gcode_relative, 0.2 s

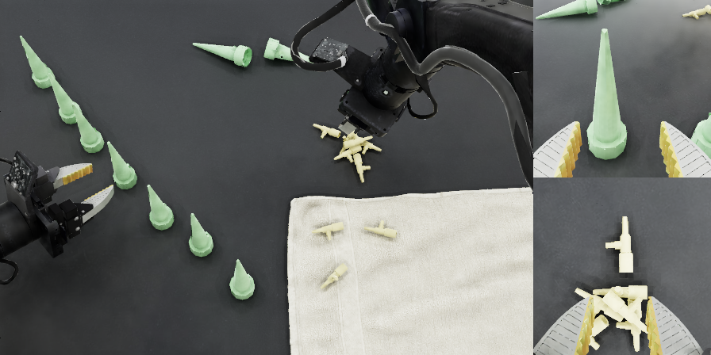R 426 -119 67, 18 26 -95, 83 -55 0, 26. L 347 222 59, 63 -73 -28, -75 -66 4, 41. Camera -15 1 716, 48 0 -88, -4 -100 -2

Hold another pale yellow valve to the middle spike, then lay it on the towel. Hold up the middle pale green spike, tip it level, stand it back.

T1 G91 G1 X1.4 Y0.1 Z-0.5 A-0.1 B-0.1 C0.9 S27.2
T2 G91 G1 X2.7 Y1.6 Z0.5 A0.1 B0.0 C0.0 S41.6
